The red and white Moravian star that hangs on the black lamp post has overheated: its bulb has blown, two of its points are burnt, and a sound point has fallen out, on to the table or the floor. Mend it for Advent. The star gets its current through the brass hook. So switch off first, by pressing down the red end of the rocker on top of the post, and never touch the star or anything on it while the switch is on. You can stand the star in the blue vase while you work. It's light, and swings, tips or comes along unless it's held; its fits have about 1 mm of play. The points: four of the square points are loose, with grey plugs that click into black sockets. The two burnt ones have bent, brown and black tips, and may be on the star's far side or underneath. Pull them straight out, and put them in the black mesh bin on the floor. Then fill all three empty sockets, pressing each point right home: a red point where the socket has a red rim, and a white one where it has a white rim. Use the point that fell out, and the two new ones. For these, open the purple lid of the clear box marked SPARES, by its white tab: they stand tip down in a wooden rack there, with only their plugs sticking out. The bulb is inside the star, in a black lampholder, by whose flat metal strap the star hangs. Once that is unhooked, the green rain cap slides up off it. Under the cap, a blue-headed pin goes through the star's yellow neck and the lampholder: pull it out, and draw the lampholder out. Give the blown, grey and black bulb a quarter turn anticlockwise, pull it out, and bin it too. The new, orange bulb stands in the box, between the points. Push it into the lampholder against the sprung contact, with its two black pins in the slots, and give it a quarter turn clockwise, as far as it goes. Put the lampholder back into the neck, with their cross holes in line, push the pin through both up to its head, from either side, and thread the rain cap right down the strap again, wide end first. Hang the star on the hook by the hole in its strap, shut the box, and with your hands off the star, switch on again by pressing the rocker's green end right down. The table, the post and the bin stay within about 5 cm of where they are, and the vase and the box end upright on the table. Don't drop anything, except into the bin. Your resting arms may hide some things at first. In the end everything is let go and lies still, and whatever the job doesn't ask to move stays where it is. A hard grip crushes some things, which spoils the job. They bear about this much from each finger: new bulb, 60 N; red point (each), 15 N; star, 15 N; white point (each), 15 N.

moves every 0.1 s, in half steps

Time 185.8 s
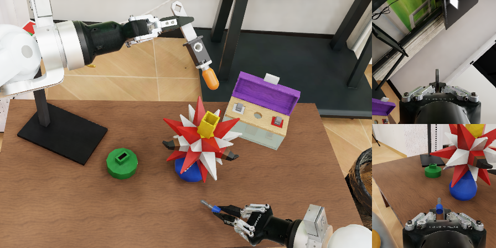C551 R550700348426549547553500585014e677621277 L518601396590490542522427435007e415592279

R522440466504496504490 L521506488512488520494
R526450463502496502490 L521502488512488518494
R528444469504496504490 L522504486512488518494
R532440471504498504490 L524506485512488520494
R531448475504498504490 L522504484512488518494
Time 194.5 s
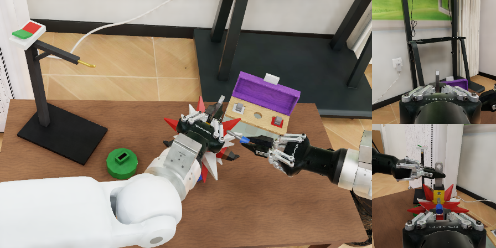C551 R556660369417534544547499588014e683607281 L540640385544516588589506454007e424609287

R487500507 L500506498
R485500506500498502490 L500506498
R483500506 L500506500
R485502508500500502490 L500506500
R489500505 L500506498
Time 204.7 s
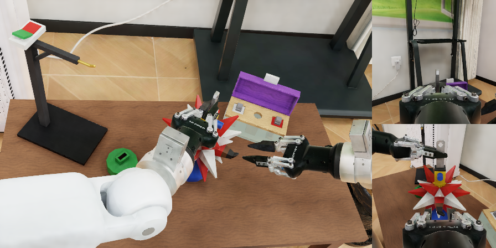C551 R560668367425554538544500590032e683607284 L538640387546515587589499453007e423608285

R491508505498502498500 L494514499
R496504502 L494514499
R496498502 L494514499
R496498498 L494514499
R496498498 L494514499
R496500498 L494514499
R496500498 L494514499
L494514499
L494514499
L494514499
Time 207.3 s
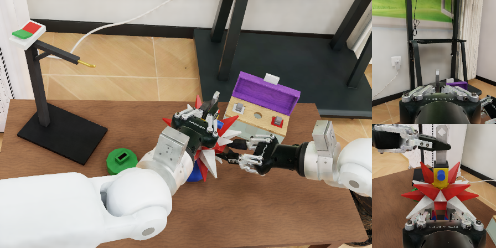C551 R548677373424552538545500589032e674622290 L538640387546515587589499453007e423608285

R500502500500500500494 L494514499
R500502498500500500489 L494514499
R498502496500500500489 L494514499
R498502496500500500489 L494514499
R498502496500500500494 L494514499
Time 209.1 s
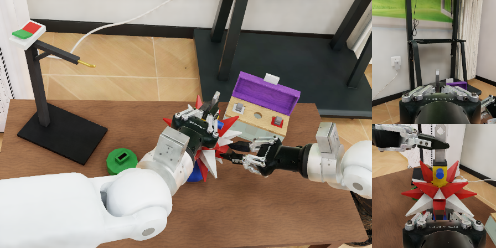C551 R551677373424552539546500589025e675621289 L538640387546515587588499453007e423608285

R513502491 L492514501
R511502491 L494514501
R511500493 L492514501
R515500494 L492514501
R516496498 L492514501
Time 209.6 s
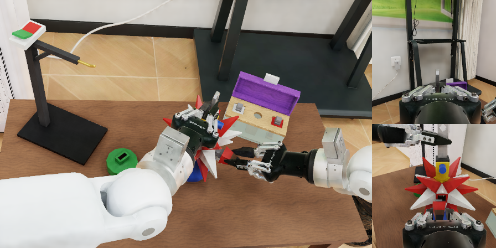C551 R553678370424553538545501589025e677618287 L538640387546515587588499453007e423608285

R516496502 L492514501
R509496505 L492514501
R505496507 L494514501
R503494506 L494514501
R503494508 L492514501
R505496509 L492514501
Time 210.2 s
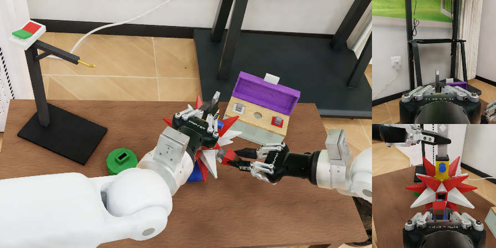C551 R554678369424553538545501589025e678617286 L538640387546515587588499453007e423608285

R503498506 L492514501
R504498504 L492514501
L492514501
L492514501
L492514501
L492514501
R527500489 L492514501
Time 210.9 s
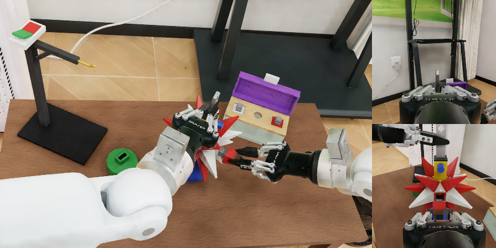C551 R555677370424553538546500589025e678617286 L538640387546515587588499453007e423608285

R555500478502502500500 L492514501
R572504470500504498500 L492514501
R543506477 L492514501
R545502491502512500500 L492514501
R559496499504524502500 L492514501
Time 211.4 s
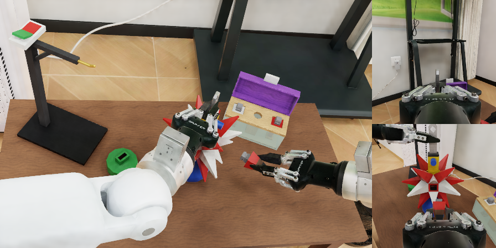C551 R569676367427550546553499585025e685603280 L538640387546515587588499453007e423608285

R559506493500522498500 L492514501
R555504494502524498500 L492514501
R564498505504530500500 L492514501
R570502502504534498500 L492514501
R570502502504534498500 L492514501
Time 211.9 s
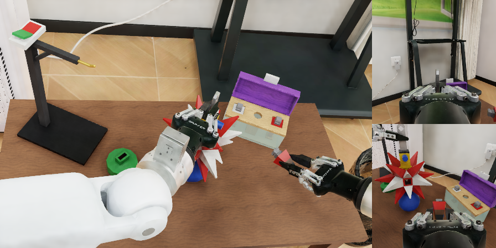C551 R586676370443548567575495566025e689589276 L538640387546515587588499453007e423608285

R567502498502534500500 L492514501
R570502502502534500500 L492514501
R566502502504534500500 L492514501
R568504504504534500500 L492514501
R566504502502534500500 L492514501
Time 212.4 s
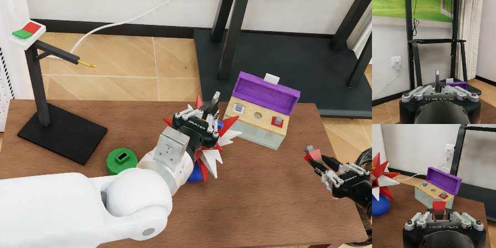C551 R604675373468544584592493538025e689584276 L538640387546515587588499453007e423608285

R568500506504536500500 L492514501
R566498506504536502500 L492514501
R566500506504534502500 L492514501
R566500508504534500500 L492514501
R566500508506536501500e498540484 L492514501
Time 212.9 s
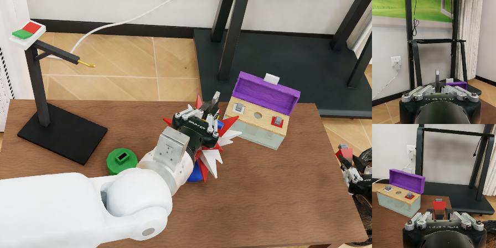C551 R621674376495540591599492509025e689586275 L538640387546515587588499453007e423608285

R565498510506536503500e496546479 L492514501
R569500510506536503500 L492514501
R573498511506536501500 L492514501
R571498512506536501500 L492514501
R571496514506536503500 L492514501
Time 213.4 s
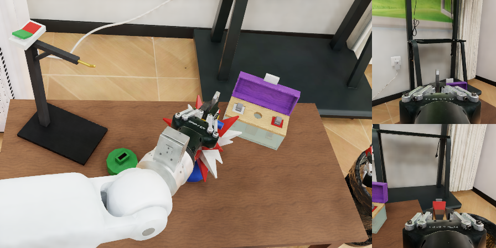C551 R641673378528535589596493473025e687599271 L538640387546515587588499453007e423608285

R569496514506536503500 L492514501
R571494514508536501500 L492514501
R571496516508538501500 L492514501
R571496516506538501500e471574487 L492514501
R571494516506536501500e468576484 L492514501
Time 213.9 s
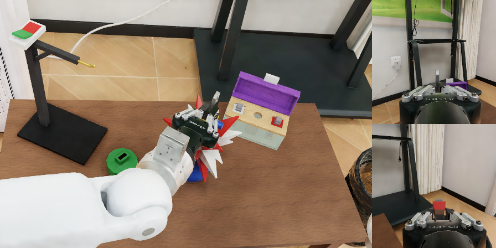C551 R659672382555531577582496443025e682613269 L538640387546515587588499453007e423608285

R575496515508536501500 L492514501
R575500513508538501500 L492514501
R543498511504522500500 L492514501
R535516514504516500500e461560487 L492514501
R547536514504520500500e447576486 L492514501
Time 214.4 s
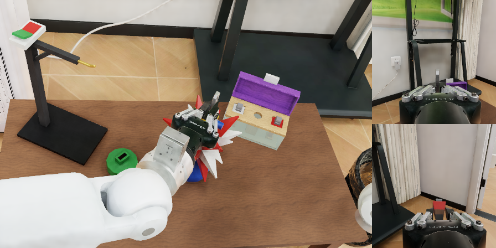C551 R672673386572527564567500425025e674627268 L538640387546515587588499453007e423608285

R552548506502522502500 L492514501
R535554512500512500500 L492514501
R520562514e457548491 L492514501
R517576510e451552484 L492514501
R512552499 L492514501
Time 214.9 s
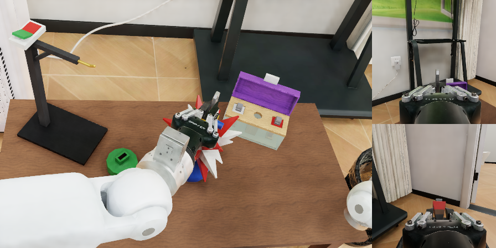C551 R679688389576527559561500421025e664640266 L538640387546515587588499453007e423608285

R508520497498502502520 L492514501
R500500502500500500520 L492514501
R498500502500500500515 L492514501
L492514501
L492514501
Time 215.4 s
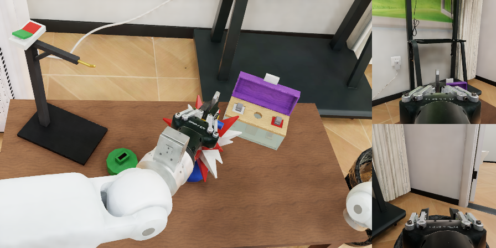C551 R680689388576528558561500420044e663640266 L538640387546515587588499453007e423608285

L492514501
L492514501
R495472495 L492514501
R489442491 L492514501
R485418492e497502473 L492514501
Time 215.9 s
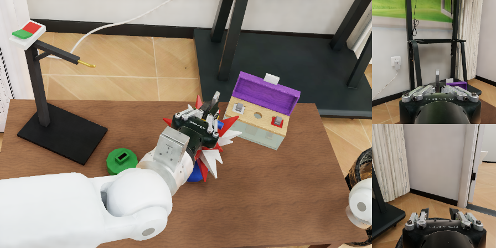C551 R679684387577528558560499420044e665639266 L538640387546515587588499453007e423608285

R483418492e488512468 L492514501
R489454491 L492514501
R496482498 L492514501
L492514501
L492514501
L492514501
L492514501
L492514501
L492514501
R470502502500492500494 L492514501
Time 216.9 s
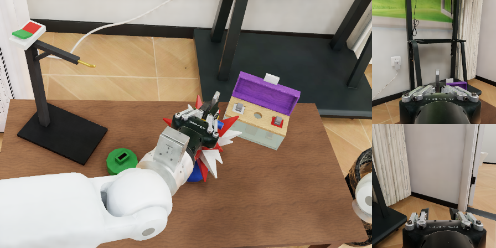C551 R676674386576528559561500421043e663641262 L538640387546515587588499453007e423608285

R441506507502486500494 L492514501
R422512509502482500494e464530480 L492514501
R447510506500488500500e460534477 L492514501
R449514502500490502500 L492514501
R439508509502486500500 L492514501
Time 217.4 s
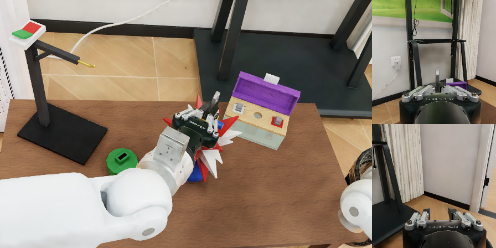C551 R662675388569526568570500429037e657646258 L538640387546515587588499453007e423608285

R422512509502482500500e467522486 L492514501
R445508506500488500500e466524484 L492514501
R449514502500490502500 L492514501
R439506509502486500500 L492514501
R422512511502482500500 L492514501
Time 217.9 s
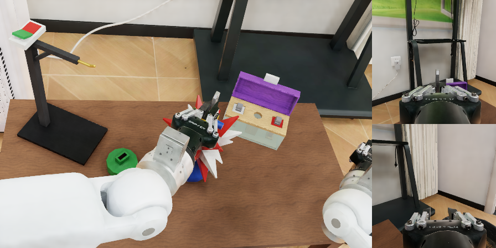C551 R648677390561525575578500437037e652649256 L538640387546515587588499453007e423608285

R445506508502488502500e477514493 L492514501
R447506508500490502500e473516491 L492514501
R439508507500486500500 L492514501
R424510511502482500500 L492514501
R449508508502488500500 L492514501
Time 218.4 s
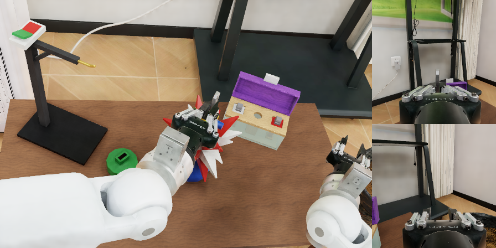C551 R631679392550524583586501448037e648652256 L538640387546515587588499453007e423608285

R447508508500488500500 L492514501
R436508511500486500500 L492514501
R422510511502484500500 L492514501
R449508508502488500500e484510502 L492514501
R449510506500488500500 L492514501
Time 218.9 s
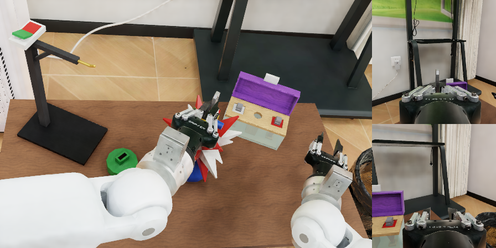C551 R617681394540523589591501458037e645653257 L538640387546515587588499453007e423608285

R439510507500486498500 L492514501
R422512509500482498500 L492514501
R449508508500488500500 L492514501
R449508508500490500500 L492514501
R436508511502486500500 L492514501
